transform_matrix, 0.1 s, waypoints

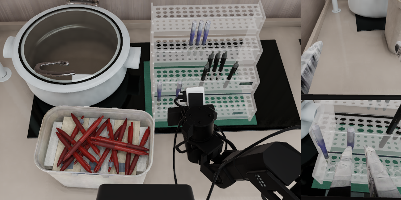R 444 -103 142, 96 9 -27, 10 -99 1, 21. L 130 333 154, 99 3 -10, 2 -100 -6, 101. Camera -1 -4 854, 52 -1 -86, 0 -100 2
right matrix: 0.262 0.100 0.960 0.444 0.040 -0.995 0.093 -0.103 0.964 0.014 -0.265 0.142; gripper: 0.021
left matrix: 0.106 0.019 0.994 0.130 -0.061 -0.998 0.025 0.333 0.992 -0.064 -0.105 0.154; gripper: 0.101

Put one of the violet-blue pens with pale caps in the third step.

right matrix: 0.242 0.055 0.969 0.444 0.018 -0.998 0.052 -0.091 0.970 0.004 -0.242 0.135; gripper: 0.022
